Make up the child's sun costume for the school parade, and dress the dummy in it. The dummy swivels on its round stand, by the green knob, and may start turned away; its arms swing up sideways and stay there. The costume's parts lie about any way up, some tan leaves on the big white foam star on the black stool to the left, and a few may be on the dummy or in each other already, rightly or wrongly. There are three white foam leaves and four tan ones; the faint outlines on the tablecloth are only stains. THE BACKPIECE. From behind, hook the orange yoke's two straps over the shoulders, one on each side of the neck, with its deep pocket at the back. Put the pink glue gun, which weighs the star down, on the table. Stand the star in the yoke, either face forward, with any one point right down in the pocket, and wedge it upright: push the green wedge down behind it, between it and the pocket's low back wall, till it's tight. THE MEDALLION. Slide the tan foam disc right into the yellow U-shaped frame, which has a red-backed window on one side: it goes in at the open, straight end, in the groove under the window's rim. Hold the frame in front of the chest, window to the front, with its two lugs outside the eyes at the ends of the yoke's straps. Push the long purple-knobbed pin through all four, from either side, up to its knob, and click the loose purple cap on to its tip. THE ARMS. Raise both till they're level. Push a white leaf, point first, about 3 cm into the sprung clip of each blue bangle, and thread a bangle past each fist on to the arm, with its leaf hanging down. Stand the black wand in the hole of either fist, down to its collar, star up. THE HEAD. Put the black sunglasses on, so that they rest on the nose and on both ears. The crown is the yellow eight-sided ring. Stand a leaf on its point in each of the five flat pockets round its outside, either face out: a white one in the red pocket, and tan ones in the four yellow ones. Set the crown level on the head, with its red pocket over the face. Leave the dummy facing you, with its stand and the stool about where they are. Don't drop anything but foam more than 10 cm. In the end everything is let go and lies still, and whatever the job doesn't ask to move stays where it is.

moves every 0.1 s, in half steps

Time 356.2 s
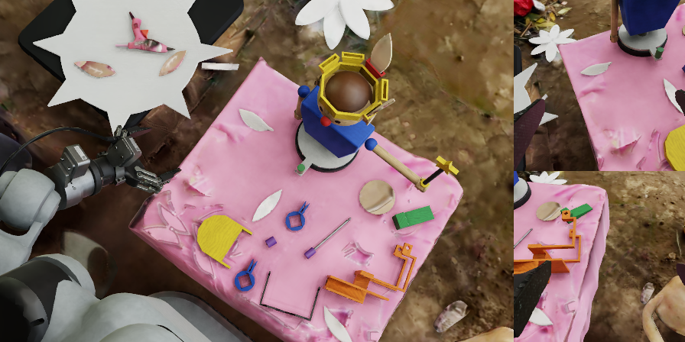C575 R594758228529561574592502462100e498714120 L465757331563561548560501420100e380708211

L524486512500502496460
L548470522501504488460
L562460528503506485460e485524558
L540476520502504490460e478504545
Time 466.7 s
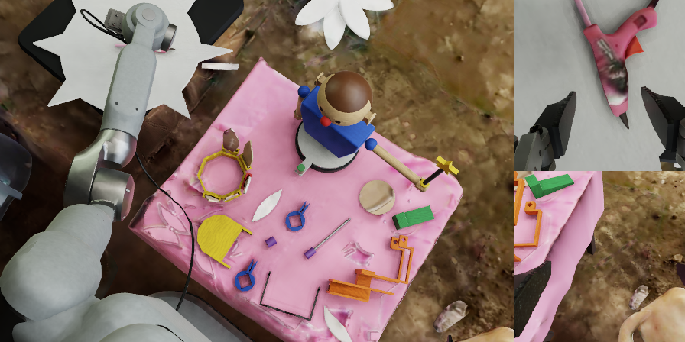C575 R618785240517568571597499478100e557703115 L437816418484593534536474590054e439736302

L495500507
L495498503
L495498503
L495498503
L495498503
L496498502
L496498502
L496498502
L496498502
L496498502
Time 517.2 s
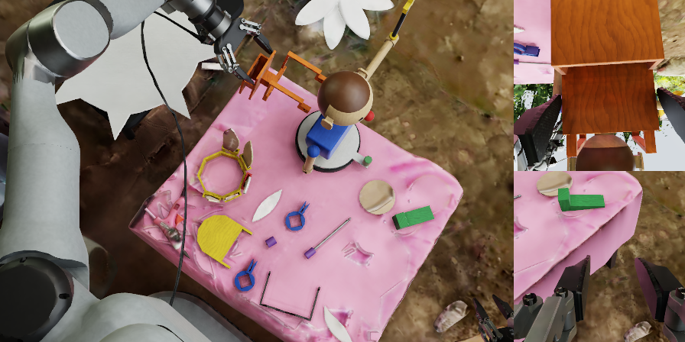C575 R624783260486568572598500520041e604668150 L512770379567562459550503586078e436671339

L505508504502508499490
L506508503502506499490
L504508503500506500490
L504506503500508500490
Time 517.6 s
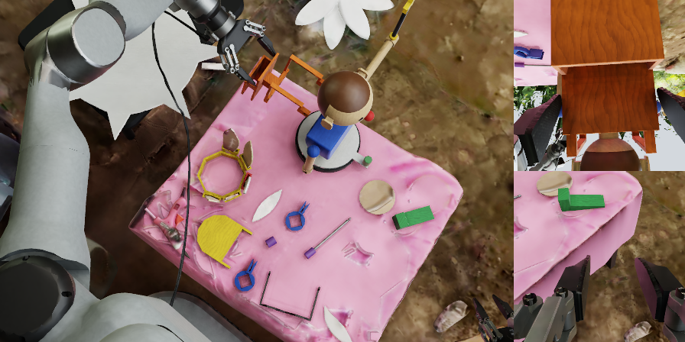C575 R624783260486568572598500520041e604668150 L514771379565561455555502584078e440675339

L503504505
L498500505
L496498505
L496498502
L496498505
L496498505
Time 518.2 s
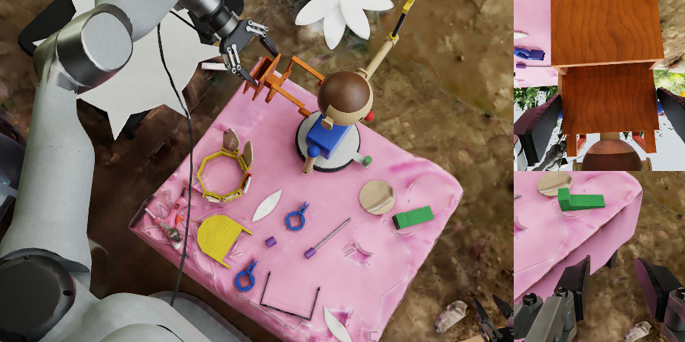C575 R624783260486568572598500520041e604668150 L514772379565562455556502583078e442677338

L496498505
L496498502
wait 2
L496498502
L496498502
L496498502
L495500503
L496500505
L496500505
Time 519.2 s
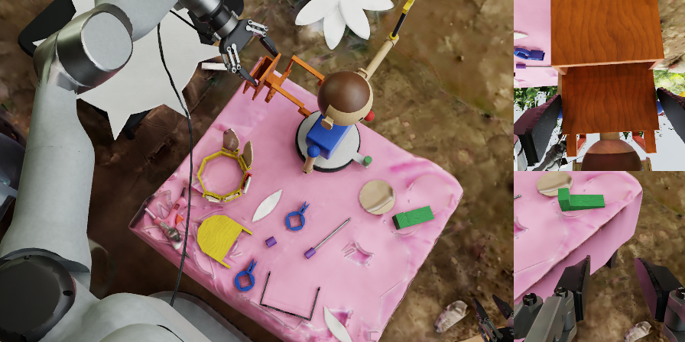C575 R624783260486568572598500520041e604668150 L514772379565562455556502583078e442677338

L496498502
hold
hold
L496500505
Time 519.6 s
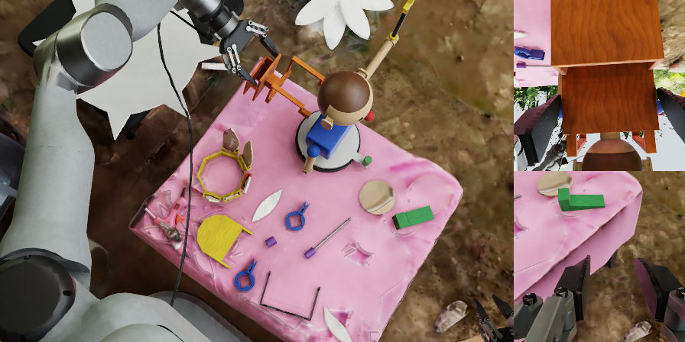C575 R624783260486568572598500520041e604668150 L515772379564561455556502583078e442677338

L496500505
L496500505
L496500502
L496500502
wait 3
L502500499
L505498497
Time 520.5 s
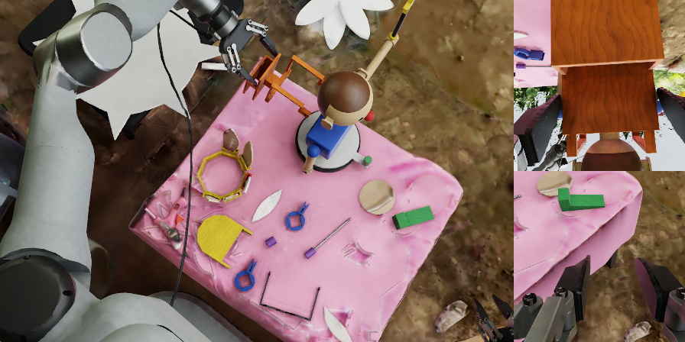C575 R624783260486568572598500520041e604668150 L515772379564562455556502583078e442677338

L510496497
L512496496
L512498496
L512498494
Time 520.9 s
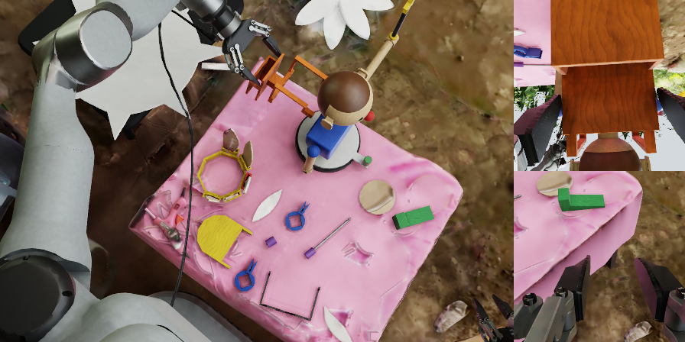C575 R624783260486568572598500520041e604668150 L516771378565562455556502583078e442676339

L511498492
L513500491
L513500491
L512500494499502498490
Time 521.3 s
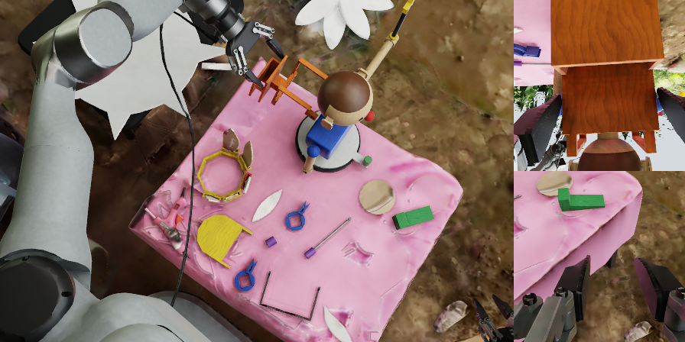C575 R624783260486568572598500520041e604668150 L518771377565562455556502583078e442675339

L514500493
L512502494
L513502491498500496490
L514502488
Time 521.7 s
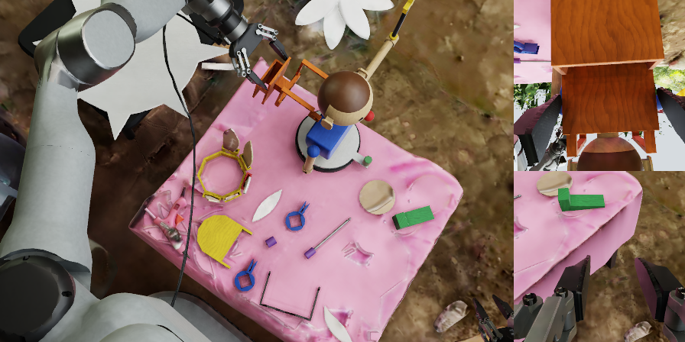C575 R624783260486568572598500520041e604668150 L520771376565560454556502583078e443675339

L513504491
L513504491498500496490
L515502490
L514504493
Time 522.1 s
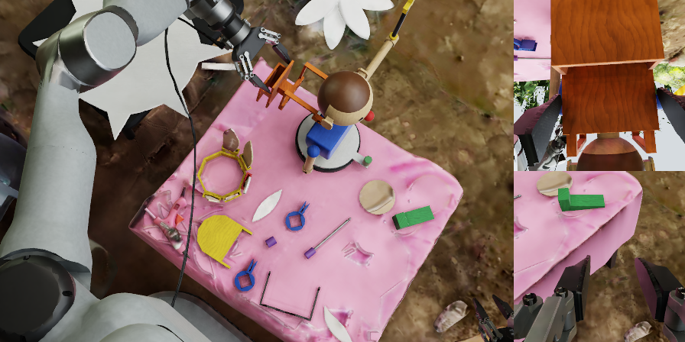C575 R624783260486568572598500520041e604668150 L522772375567559454556502583078e443676339

L516502492498502496490
L514502493
L511504492
L511502492499500498490
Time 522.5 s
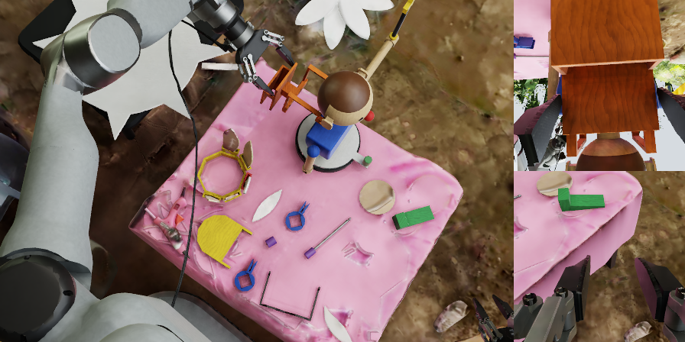C575 R624783260486568572598500520041e604668150 L524773374567558453556501583078e444678338

L515502490
L515502490498500496490
L515500490
L513502491496500497490
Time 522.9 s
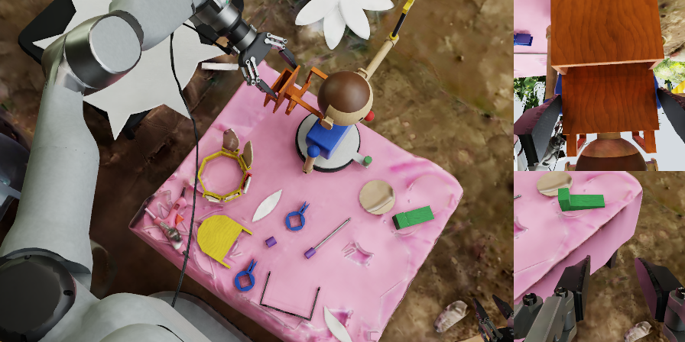C575 R624783260486568572598500520041e604668150 L525773372568556453556501583078e445678338

L515502490
L515504490498500496490
L513502491
L513502491
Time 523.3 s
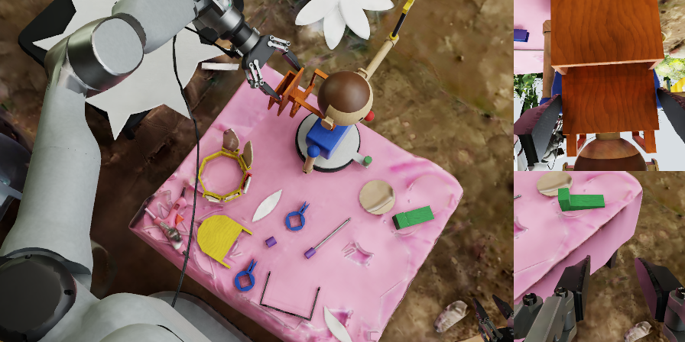C575 R624783260486568572598500520041e604668150 L528774371569554452556501583078e445679338

L515502490499502498490
L515500490e505510497
L515500490498502496490
L516500492
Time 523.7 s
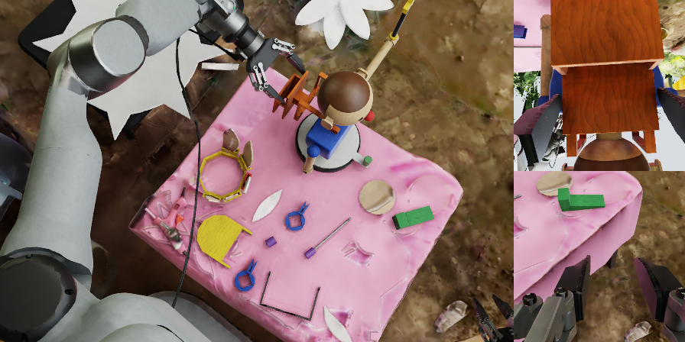C575 R624783260486568572598500520041e604668150 L530774369569553451557501582078e446680338

L511502494
L514500493
L514500493499500498490
L517500489
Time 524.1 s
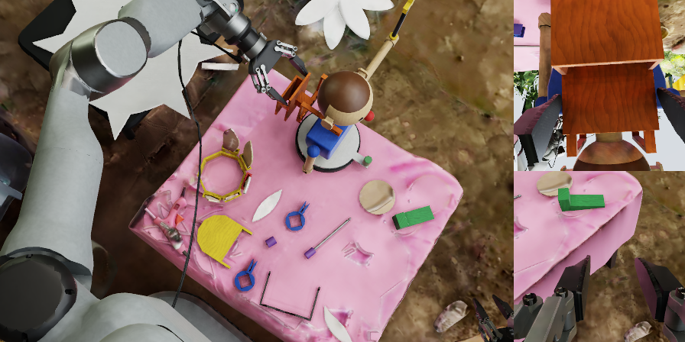C575 R624783260486568572598500520041e604668150 L532774368570553451557501582078e446681338

L517500489
L514502488497500499490
L513500491
L513500491498500496490
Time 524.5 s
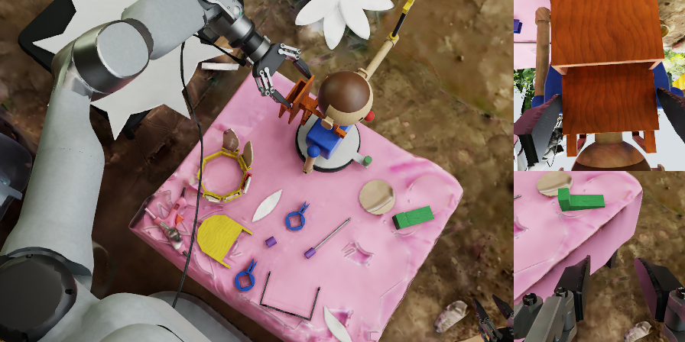C575 R624783260486568572598500520041e604668150 L534774367570552451556502583078e447681338

L513500491
L515502490
L515502490
L514504488
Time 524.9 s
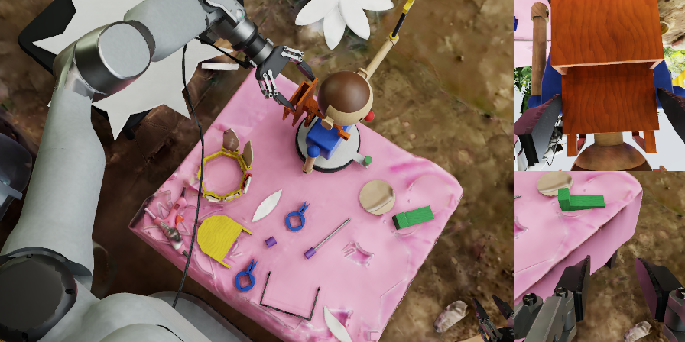C575 R624783260486568572598500520041e604668150 L536775366571551451556501583078e448682338

L513506491499500498490
L513506491
L513508491499502498490
L511504494
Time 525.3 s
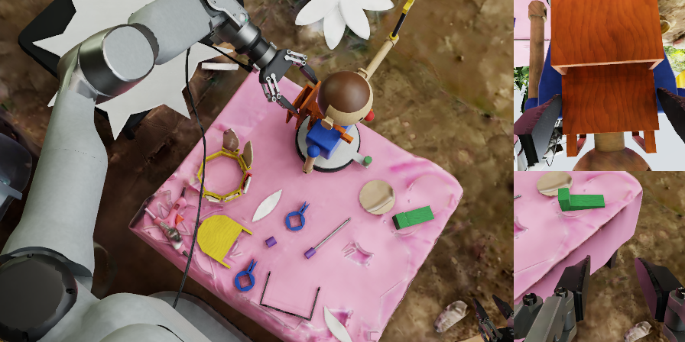C575 R624783260486568572598500520041e604668150 L538776364571550450557501582078e449683337

L505506497
L502508499
L504512498
L505512497
